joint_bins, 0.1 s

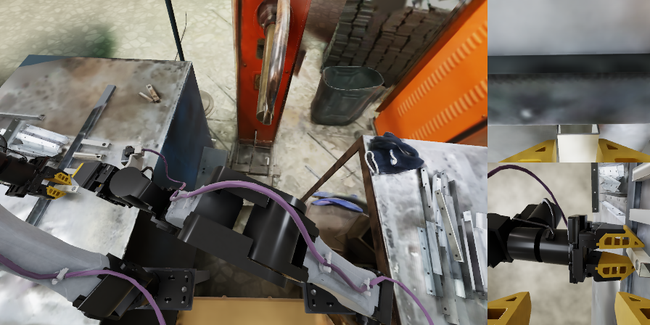R joints 68 141 83 55 -4 90, 225 375 105, 30 95 -3, -1 -3 -100, 47. L joints 55 129 97 -74 8 -28, 227 512 15, -4 -30 -95, 99 -11 -1, 18. Camera 48 7 539, 45 2 -89, 2 -100 -1

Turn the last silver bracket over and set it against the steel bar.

128 128 128 128 128 128 130 128 129 129 127 128 128 87
